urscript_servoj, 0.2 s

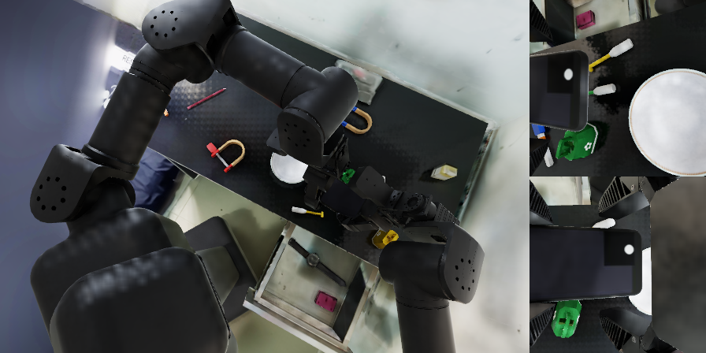R joints -90 -32 81 -97 -21 37 81, 453 -11 121, -18 35 -92, 90 44 0, 78. L joints -107 33 -90 -100 -64 -75 -15, 426 42 124, 15 -31 -94, 89 46 0, 94. Camera 228 19 808, 11 19 -98, 87 -49 0
servoj([-1.5681, -0.5628, 1.4218, -1.7011, -0.3592, 0.6483, 1.4124]) # right
rq_move(44) # right
servoj([-1.8724, 0.5818, -1.5625, -1.7418, -1.1246, -1.3120, -0.2583]) # left
rq_move(2) # left

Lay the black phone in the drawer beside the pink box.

servoj([-1.5694, -0.5616, 1.4203, -1.7021, -0.3597, 0.6474, 1.4130]) # right
rq_move(153) # right
servoj([-1.9013, 0.5943, -1.5571, -1.7430, -1.0967, -1.3418, -0.2563]) # left
rq_move(1) # left
